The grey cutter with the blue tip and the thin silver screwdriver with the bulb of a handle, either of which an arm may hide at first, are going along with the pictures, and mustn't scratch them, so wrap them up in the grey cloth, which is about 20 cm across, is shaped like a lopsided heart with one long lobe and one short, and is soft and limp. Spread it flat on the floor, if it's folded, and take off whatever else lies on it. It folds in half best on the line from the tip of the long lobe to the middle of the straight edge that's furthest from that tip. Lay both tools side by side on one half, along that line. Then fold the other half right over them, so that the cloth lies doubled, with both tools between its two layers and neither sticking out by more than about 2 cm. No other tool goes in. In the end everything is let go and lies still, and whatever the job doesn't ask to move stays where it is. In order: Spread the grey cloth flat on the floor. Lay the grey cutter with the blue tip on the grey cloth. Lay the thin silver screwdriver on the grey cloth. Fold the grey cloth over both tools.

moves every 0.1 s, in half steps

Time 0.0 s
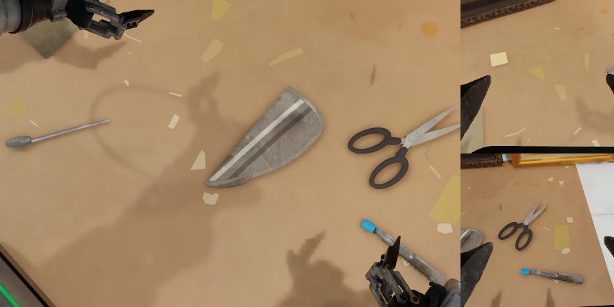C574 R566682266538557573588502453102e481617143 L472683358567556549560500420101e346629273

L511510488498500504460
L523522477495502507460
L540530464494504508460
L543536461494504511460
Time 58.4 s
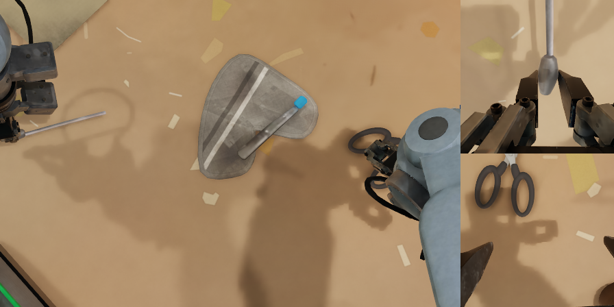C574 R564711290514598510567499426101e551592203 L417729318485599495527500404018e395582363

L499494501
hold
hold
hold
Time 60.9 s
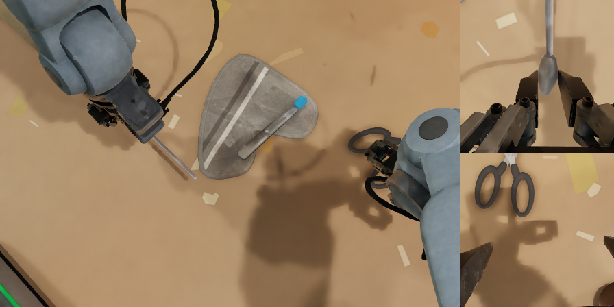C574 R564711290514599510567499426101e552591203 L465727325500599511427508432018e447569349

L560498516503536497490
L563498519504536496490e515498490
L560500519504536496490e504504496
L560502513502534496490
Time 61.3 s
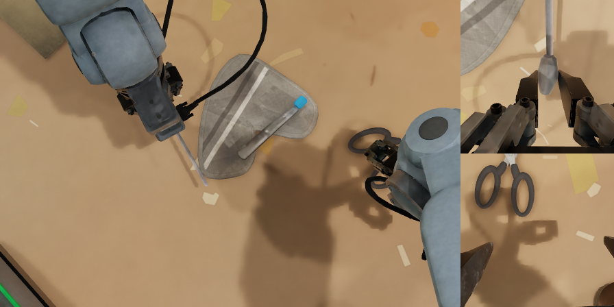C574 R564711290514599510567499426101e552591203 L477726328507599512411511456018e452568346

L559502509500536497490
L560500519503536497490e506504495
L561500523504536496490e494510503
L560502513502532496490
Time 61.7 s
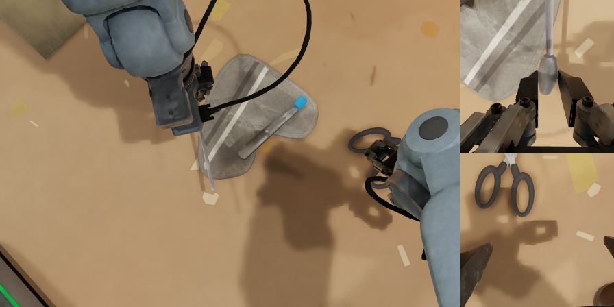C574 R564711290514599510567499426101e552591203 L490726330512599511403514482018e454568344

L559504509503534497490
L560502516504536496490e500514497
L561500520504536496490e488518508
L559504515502532496490
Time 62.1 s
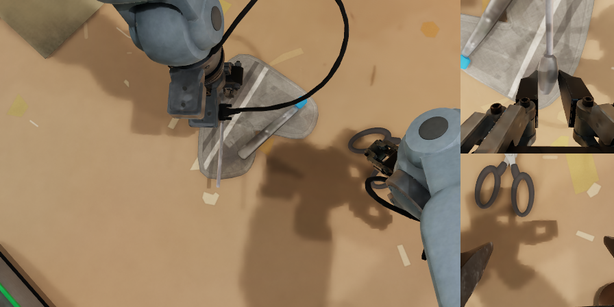C574 R564711290514599510567499426101e552591203 L502726333518598509402517510018e456570342

L562504509502534496490
L559504515503536497490e499522496
L558504520504536496490e490528504
L560504516502532496490
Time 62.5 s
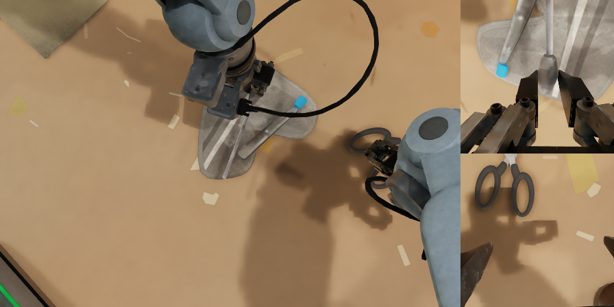C574 R564711290514599510567499426101e552591203 L514727334522597504409519537018e456574340

L560504513503534497490
L556510515504536496490e496536493
L543518515503532495490e487544498
L522516510500516497490
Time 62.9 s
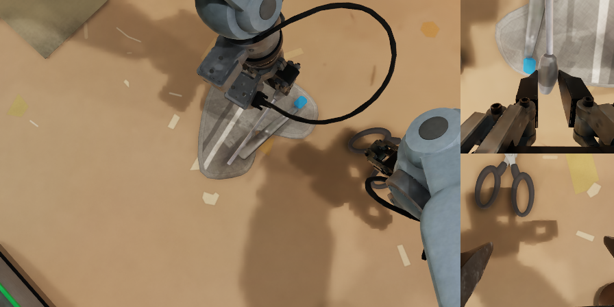C574 R564711290514599510567499426101e552591203 L523729336525597500421520559018e457580338

L511520506501510499490
L507524502501510499490e480540502
L499528501500510500490e474546507
L499524501497504500490
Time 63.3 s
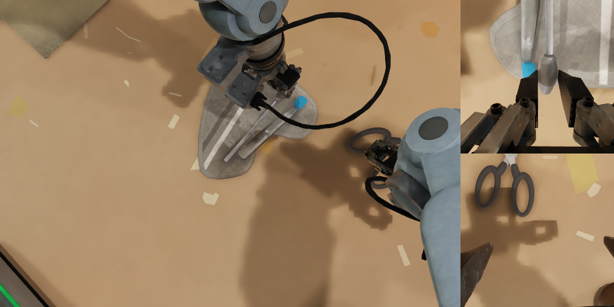C574 R564711290514599510567499426101e552591203 L524733337525597499427520565018e454586338

L504514502499504499490
L503514503
L500516503e479532503
L497518500e473536506
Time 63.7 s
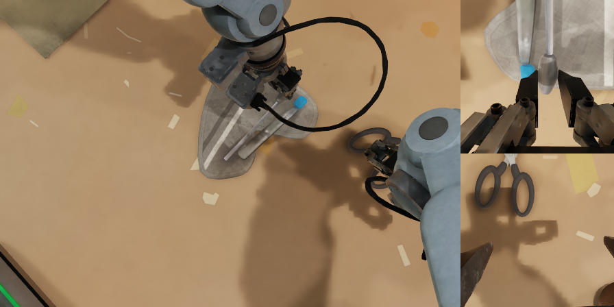C574 R564711290514599510567499426101e552591203 L525735337526597498428520567018e452590338

L497518497
L499512499500498500514
L499506501501498501510
L501502501500498500508
